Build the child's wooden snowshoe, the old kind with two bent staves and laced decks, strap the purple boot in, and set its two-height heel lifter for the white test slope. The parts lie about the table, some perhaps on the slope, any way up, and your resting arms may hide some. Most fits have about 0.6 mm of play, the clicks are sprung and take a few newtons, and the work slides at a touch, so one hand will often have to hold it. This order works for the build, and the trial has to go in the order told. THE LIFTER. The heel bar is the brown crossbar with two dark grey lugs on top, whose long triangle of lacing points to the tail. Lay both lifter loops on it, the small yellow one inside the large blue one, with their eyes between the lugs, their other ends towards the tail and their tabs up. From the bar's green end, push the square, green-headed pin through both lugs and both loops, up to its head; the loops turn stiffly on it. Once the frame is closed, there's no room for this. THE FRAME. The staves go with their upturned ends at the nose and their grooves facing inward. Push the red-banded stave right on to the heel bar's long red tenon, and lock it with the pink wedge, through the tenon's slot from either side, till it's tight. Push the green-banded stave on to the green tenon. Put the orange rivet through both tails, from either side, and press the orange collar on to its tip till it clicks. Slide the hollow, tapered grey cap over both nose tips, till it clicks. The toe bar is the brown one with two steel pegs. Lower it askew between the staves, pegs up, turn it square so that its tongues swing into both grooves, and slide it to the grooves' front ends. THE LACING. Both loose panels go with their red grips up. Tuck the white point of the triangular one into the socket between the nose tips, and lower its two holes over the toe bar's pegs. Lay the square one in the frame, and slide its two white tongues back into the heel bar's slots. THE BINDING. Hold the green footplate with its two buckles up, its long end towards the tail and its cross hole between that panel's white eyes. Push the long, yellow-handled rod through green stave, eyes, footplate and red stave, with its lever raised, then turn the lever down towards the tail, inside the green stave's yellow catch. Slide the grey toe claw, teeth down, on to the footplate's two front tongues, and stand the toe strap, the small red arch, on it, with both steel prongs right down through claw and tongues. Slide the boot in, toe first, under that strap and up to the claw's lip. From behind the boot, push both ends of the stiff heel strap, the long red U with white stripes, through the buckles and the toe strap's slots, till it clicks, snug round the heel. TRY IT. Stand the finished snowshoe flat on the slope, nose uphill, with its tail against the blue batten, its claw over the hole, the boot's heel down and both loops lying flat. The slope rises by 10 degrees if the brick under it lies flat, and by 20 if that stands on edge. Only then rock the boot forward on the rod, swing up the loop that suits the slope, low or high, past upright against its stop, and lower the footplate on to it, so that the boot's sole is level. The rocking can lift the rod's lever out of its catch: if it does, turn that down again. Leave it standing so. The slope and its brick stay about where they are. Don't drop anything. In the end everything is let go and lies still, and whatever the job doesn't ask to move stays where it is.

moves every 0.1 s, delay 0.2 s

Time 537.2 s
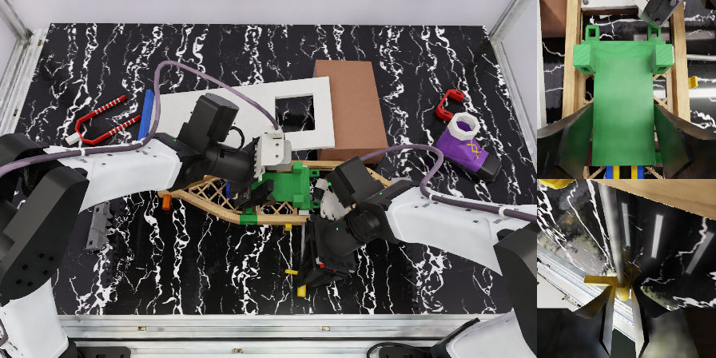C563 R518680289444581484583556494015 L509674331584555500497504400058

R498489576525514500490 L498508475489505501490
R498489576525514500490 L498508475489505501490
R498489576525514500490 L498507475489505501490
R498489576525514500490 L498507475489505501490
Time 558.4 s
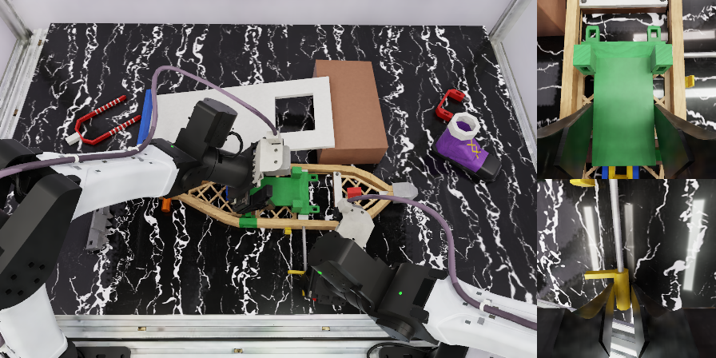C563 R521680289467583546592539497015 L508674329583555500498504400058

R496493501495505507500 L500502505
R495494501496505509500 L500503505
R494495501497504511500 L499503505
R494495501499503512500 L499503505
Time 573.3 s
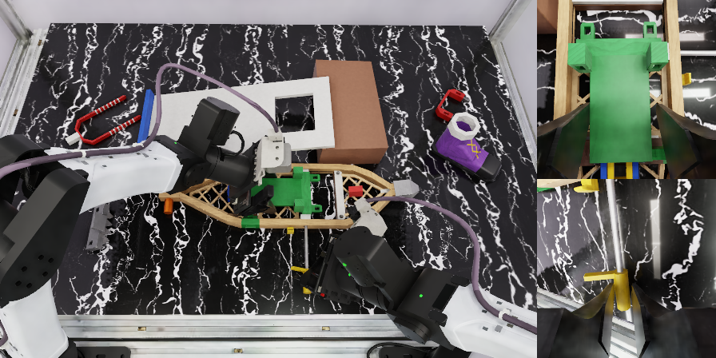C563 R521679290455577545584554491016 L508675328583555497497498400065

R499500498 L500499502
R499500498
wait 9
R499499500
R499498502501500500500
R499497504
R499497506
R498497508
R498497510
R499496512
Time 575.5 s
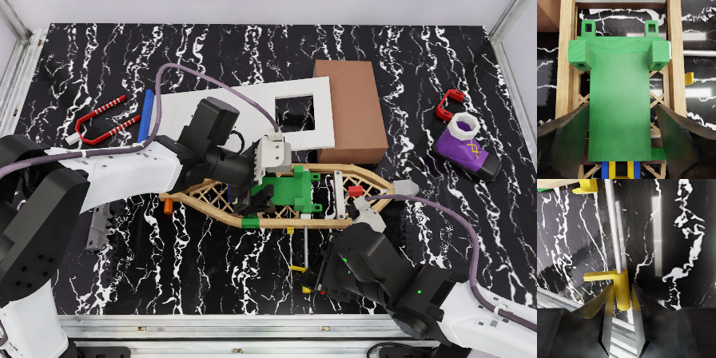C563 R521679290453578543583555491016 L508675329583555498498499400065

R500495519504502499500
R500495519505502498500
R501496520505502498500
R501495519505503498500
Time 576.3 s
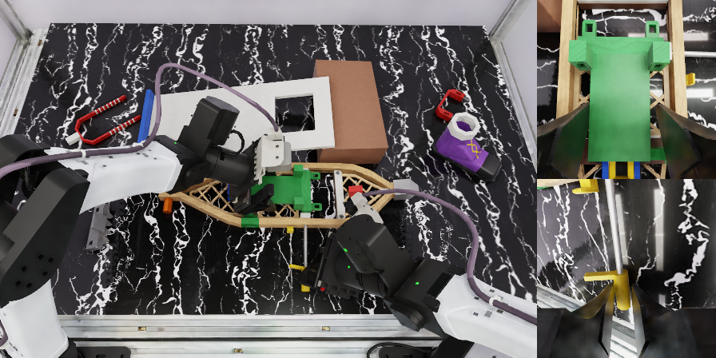C563 R520680291452578539583556491016 L508675329583555498499499400065

R501494519507504498500
R501494519507504498500
R501494519507504498500
R502495519506504498500
R501495519506504498500
R501495519506504498500
R502495519506504498500
R501494519507504498500
R501494519507504498500
R501495519507504498500
R501495515506504497500 L500500500500501500518
R501494511506504497500 L500500500500501500518
R501494508506504497500 L500500503501500500513
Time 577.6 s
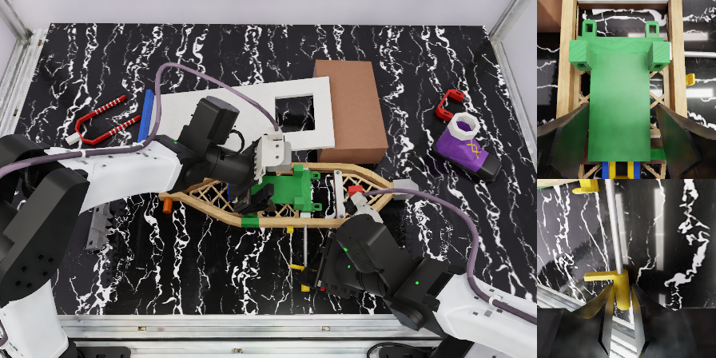C563 R520680291451578539582556491016 L508675329583556498498498400070

R502494507506504497500 L501499506
R502495504505504498500 L501500506
R502495501504503498500 L501499506
R501495499503503499500 L501500506
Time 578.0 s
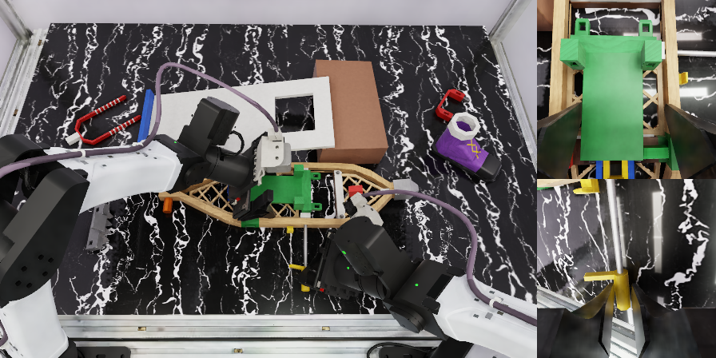C563 R520679291453578541583555491016 L508675328583556496497496400083

R502497500502502499500 L501500506
R502498501 L501500506
R502499502 L501500505
R502499502 L501500505
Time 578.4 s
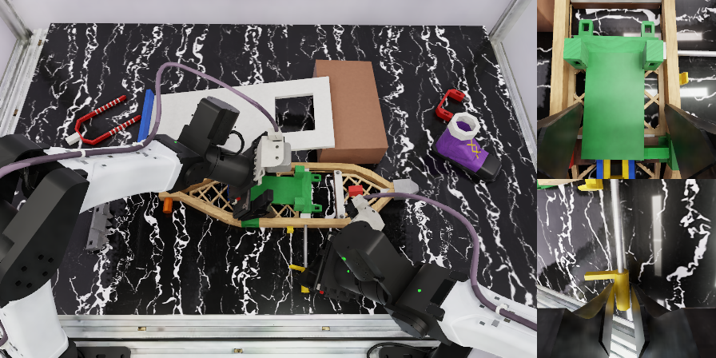C563 R520678290453577543583555492016 L508675328583555496497497400083

R502499502 L501501504
R502499502 L500502504
R502499502 L499502503
R502499502 L499502502
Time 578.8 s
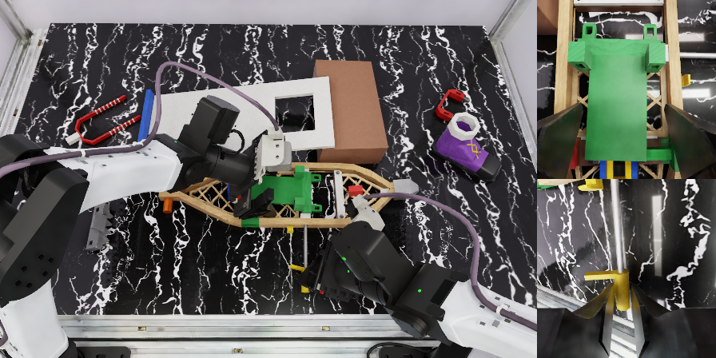C563 R520678290453577543583555491016 L509675329584555497497498400083

R501499502
R501500502
R501500502
R501500502
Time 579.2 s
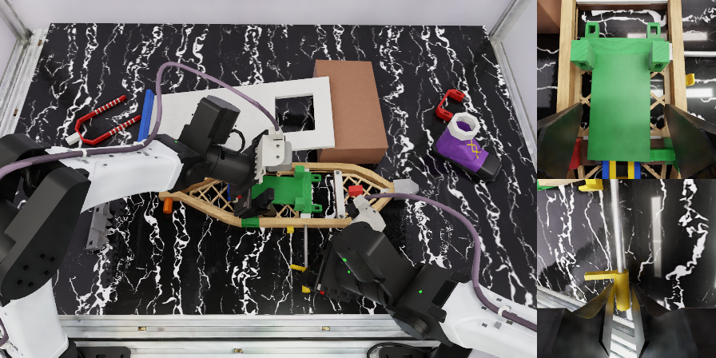C563 R521678290454577543583555491016 L509675329583555498498499400083

R501500502
hold
R500499502
R500499503
R500499504
R499498505
R499498507
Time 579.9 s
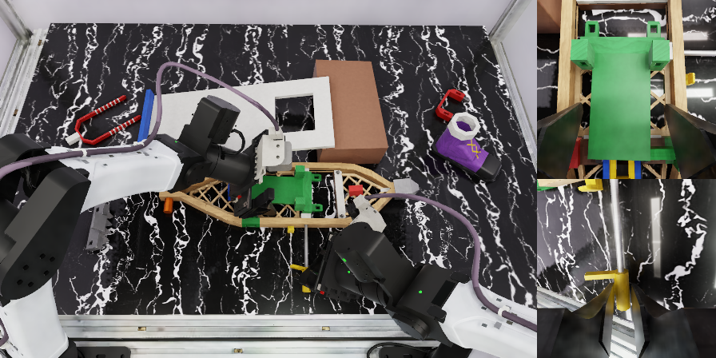C563 R521678290454577544584554491016 L509675329583556498498499400083

R499498508
R499498509
R499497510
R498496510
R497496510
R496495510
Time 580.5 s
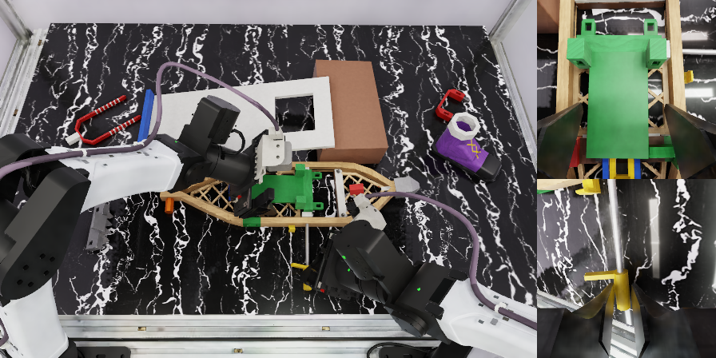C563 R521679292455578544584553491016 L509675329583556498498499400083

R496494511
R496494512
R496494512
R496494512
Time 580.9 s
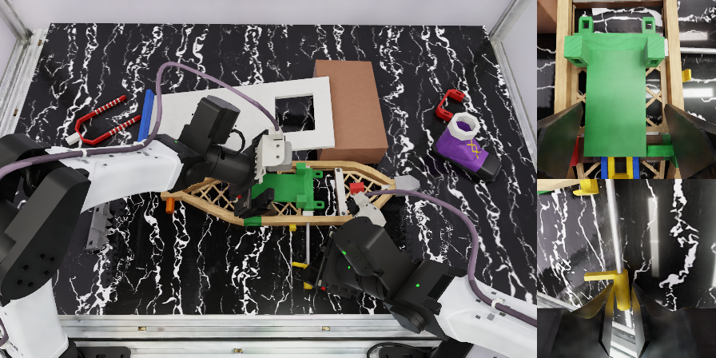C563 R522679292455579543584553491016 L509675329583556498498499400083

R496494512
R496494512503501501500
R496494512503501501500
R496494512503501501500
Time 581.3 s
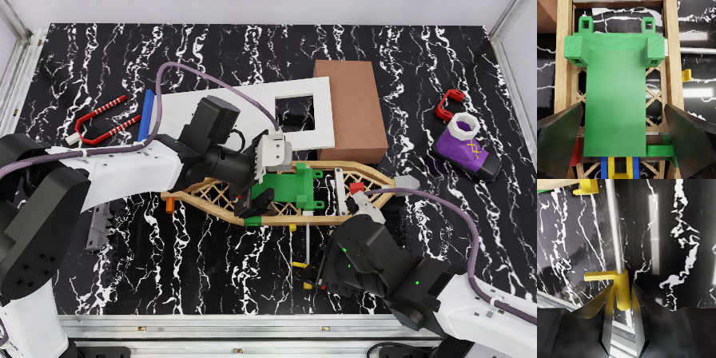C563 R521680292455579542584553491016 L509675329583556498498499400083

R496494512503501501500
R496494512503501501500
R496494512503501501500
R497492508504501501500
R499492503504502501500
R499492503504502501500
R499492504504502501500
R499495504502501501500
R498497505502501502500
R498496506503501502500
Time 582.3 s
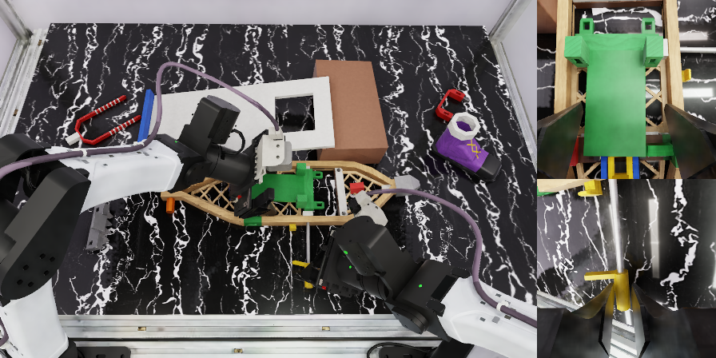C563 R522678292456578544584553491016 L509675329583556498498499400083

R497495508504501502500
R497494510504502502500
R496493512505502503500
R496492514506503503500
R496491515506503503500
R496490516506503503500
R495491515506503503500
R495490516506502504500
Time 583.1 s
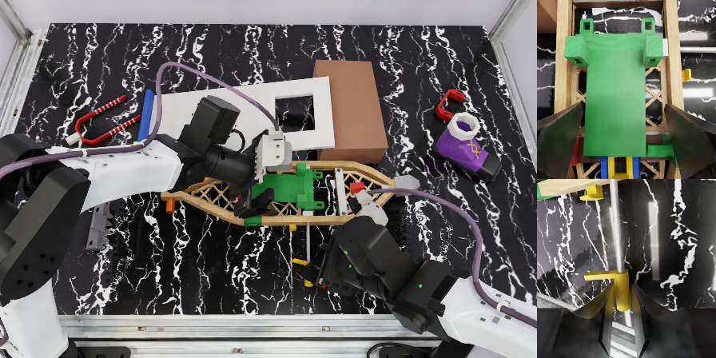C563 R522678293456577545584553491016 L509675329583556498498499400083

R495490516506502504500
R495490516505502504500
R495490515505502504500
R495490515505502503500
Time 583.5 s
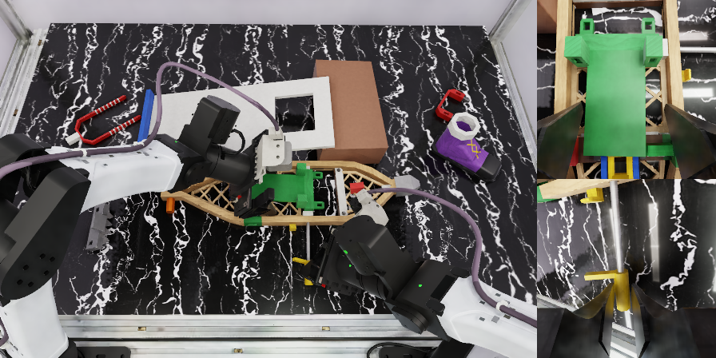C563 R522678294456577546584553491016 L509675329583556498498499400083

R495490514505502503500
R495490514505502503500
R495490513505501503500
R495490512505501503500
